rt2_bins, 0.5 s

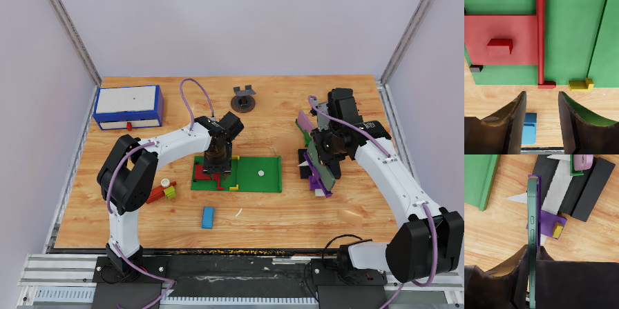R 276 -236 167, 46 15 -88, 33 -94 1, 8. L 281 64 56, 20 -1 -98, -4 -100 0, 30. Camera -196 -4 958, 52 2 -85, 1 -100 -2

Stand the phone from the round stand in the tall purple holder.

0 129 128 122 127 128 127 255 128 128 128 128 128 128 172
